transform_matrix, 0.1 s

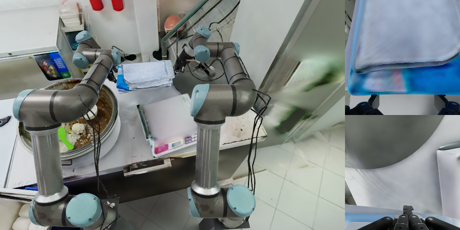R 762 -88 174, -3 49 -87, -100 -5 0, 0. L 768 267 146, -2 -36 -93, -100 -7 5, 88. Camera -171 -18 1081, 56 -4 -82, -6 -100 1
right matrix: 0.044 -0.999 -0.029 0.762 -0.869 -0.052 0.491 -0.088 -0.492 0.004 -0.870 0.174; gripper: 0.000
left matrix: 0.080 -0.997 -0.020 0.768 -0.930 -0.067 -0.361 0.267 0.358 0.048 -0.933 0.146; gripper: 0.088

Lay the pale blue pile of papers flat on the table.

right matrix: 0.050 -0.998 -0.030 0.777 -0.864 -0.058 0.500 -0.066 -0.501 0.002 -0.865 0.173
left matrix: 0.076 -0.997 -0.017 0.784 -0.927 -0.064 -0.371 0.278 0.369 0.044 -0.929 0.146
